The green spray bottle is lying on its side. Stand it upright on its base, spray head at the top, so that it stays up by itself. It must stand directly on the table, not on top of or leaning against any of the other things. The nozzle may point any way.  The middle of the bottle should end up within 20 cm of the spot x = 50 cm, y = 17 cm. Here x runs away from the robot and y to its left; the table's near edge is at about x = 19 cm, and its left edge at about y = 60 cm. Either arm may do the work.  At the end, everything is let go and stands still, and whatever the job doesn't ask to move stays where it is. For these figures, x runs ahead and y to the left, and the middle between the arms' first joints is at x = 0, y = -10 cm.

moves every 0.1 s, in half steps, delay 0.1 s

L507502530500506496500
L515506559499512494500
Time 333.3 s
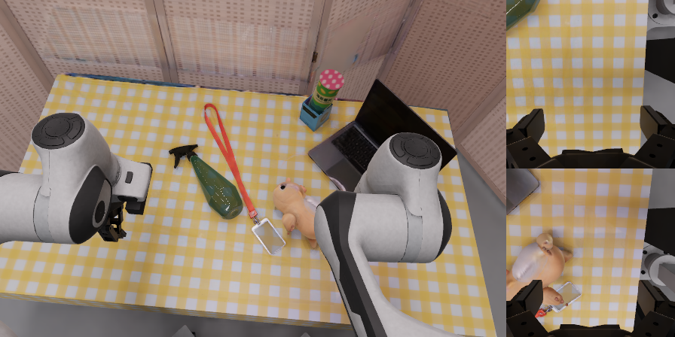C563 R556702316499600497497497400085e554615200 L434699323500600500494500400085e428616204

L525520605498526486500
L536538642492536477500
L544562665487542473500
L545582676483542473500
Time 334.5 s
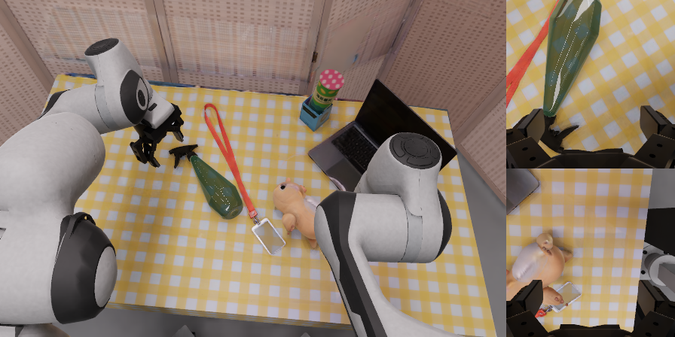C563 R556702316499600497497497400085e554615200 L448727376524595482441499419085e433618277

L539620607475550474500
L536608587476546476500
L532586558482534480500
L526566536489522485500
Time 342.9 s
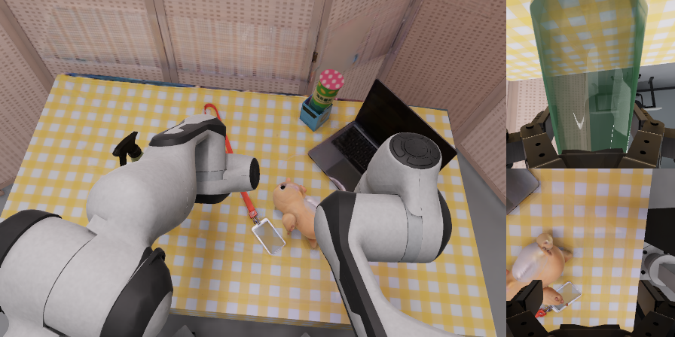C563 R556702316499600497497497400085e554615200 L428732365412543522475498403062e451618273

L488492512510500517490
L492482511510502511490
L494476507508504507490
L494474505510504507490
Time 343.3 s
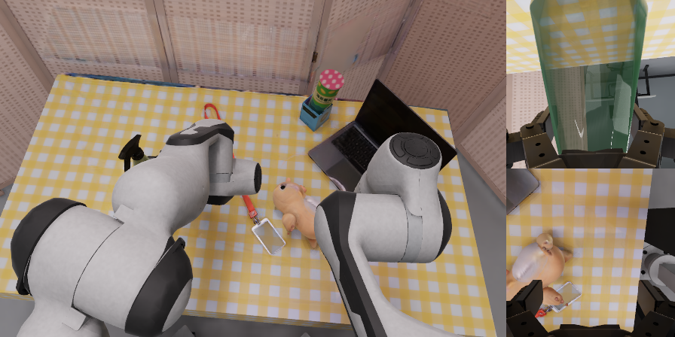C563 R556702316499600497497497400085e554615200 L427734366409537521477497403062e455621278

L493476503508504507490
L496480500507504506490
L498486496
L499492494
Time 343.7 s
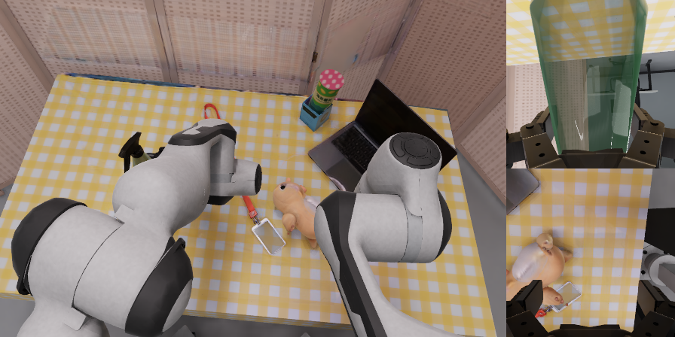C563 R556702316499600497497497400085e554615200 L427732367409534522476499403062e455621278

L497494493
L496496491
L494498492
L495498494
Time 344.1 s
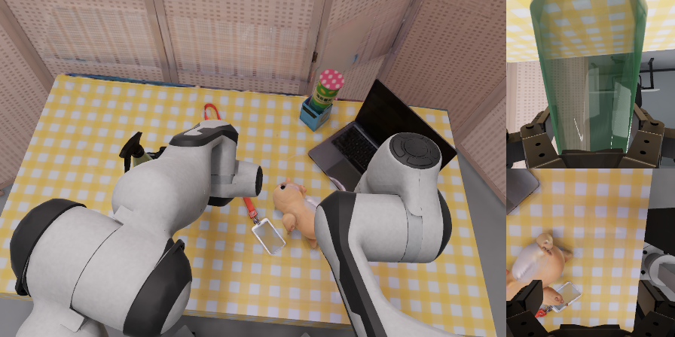C563 R556702316499600497497497400085e554615200 L427731367409533524475500403062e455621277

L496500497
hold
L501504502
L502506504
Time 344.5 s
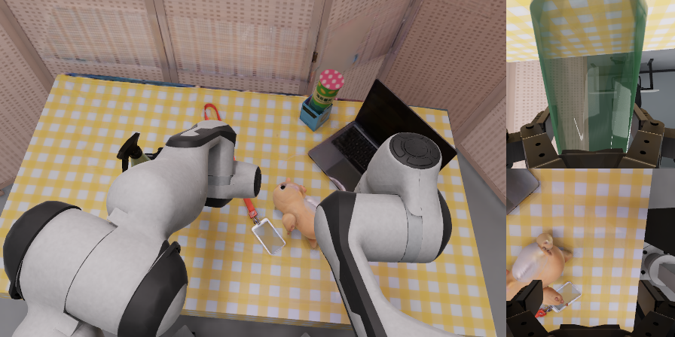C563 R556702316499600497497497400085e554615200 L426731366409533524475500403062e454620276

L502506504
L502504504
L502504504
L502504504
L502504504
L500504504
L499504503
hold
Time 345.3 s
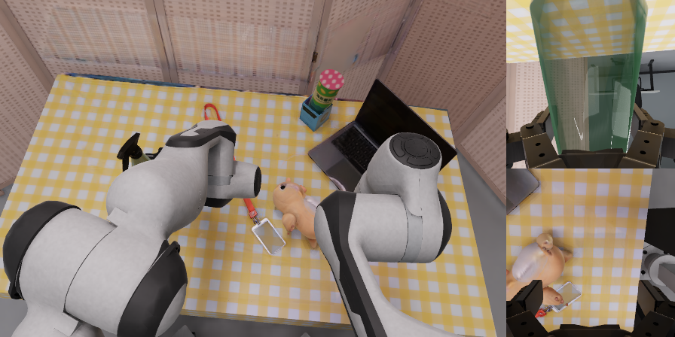C563 R556702316499600497497497400085e554615200 L427731366409534524475501403062e454620276

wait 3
L501512502
L501522502
L501528502
L499532503
L500530504
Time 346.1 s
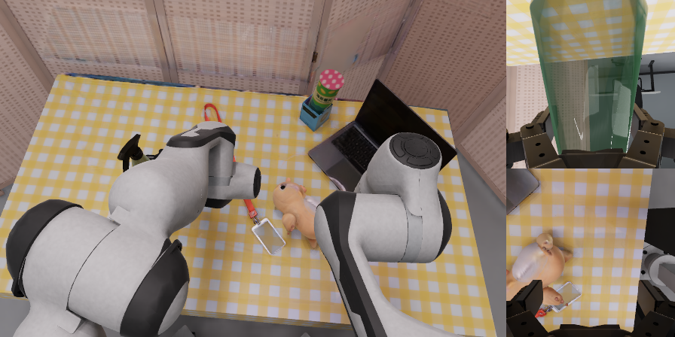C563 R556702316499600497497497400085e554615200 L427733366409534524474500403062e454621277

L500526504
L503520505
L503514507
L504508509
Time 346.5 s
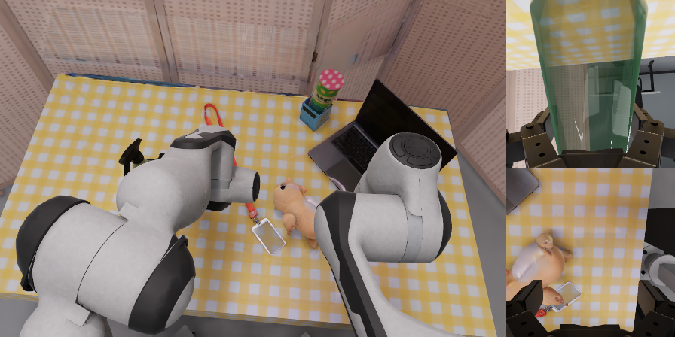C563 R556702316499600497497497400085e554615200 L426737365409534524474499403062e456622279

L502504510
L502502510
L502502510
L503502507
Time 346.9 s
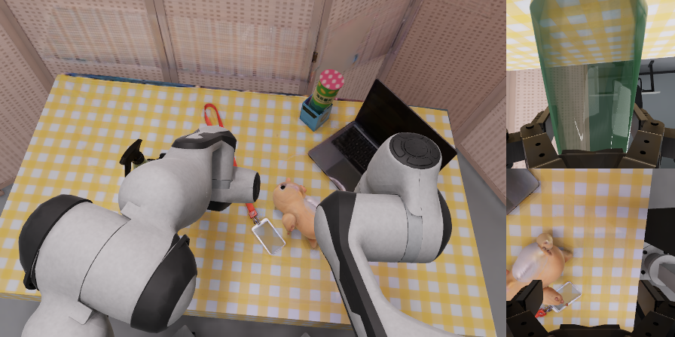C563 R556702316499600497497497400085e554615200 L426738366409534524475500403062e456623279

L503502505
hold
hold
hold
